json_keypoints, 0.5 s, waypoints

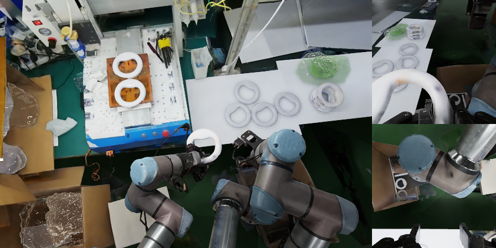R 178 -310 372, 0 1 -100, 38 93 0, 60. L 269 -193 294, -15 -70 -70, -98 22 -1, 27. Camera 197 -60 1220, 24 -14 -96, -49 -87 0
{"right": {"points": [178.2, -310.3, 492.1, 163.0, -346.7, 372.0, 193.0, -272.5, 372.3]}, "left": {"points": [287.0, -109.4, 378.5, 246.2, -187.8, 294.0, 292.1, -198.2, 294.6]}}

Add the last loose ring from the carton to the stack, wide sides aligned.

{"right": {"points": [178.2, -310.1, 492.0, 163.0, -346.3, 371.8, 192.9, -272.4, 372.2]}, "left": {"points": [168.4, -158.0, 425.9, 123.5, -217.6, 331.4, 140.9, -227.7, 331.7]}}
